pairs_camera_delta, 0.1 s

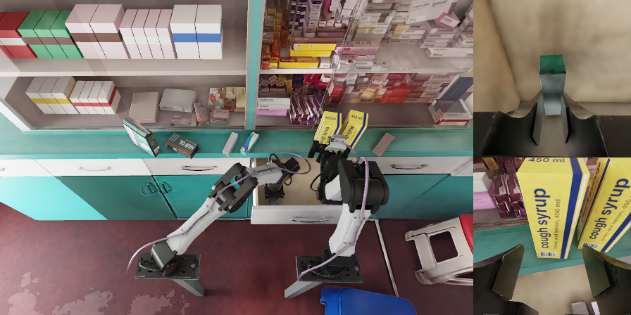R 357 -51 1077, 19 -81 55, 98 15 -11, 87. L 157 184 1201, -1 39 92, 100 0 1, 24. Camera 1185, -1 -53 -85

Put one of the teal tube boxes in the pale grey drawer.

R: position x=+1 y=-6 z=+8 rotation rx=-0.1 ry=+0.3 rz=+0.3 grip=+1 | L: position x=-10 y=+18 z=+6 rotation rx=-6.1 ry=-0.4 rz=+0.3 grip=-3
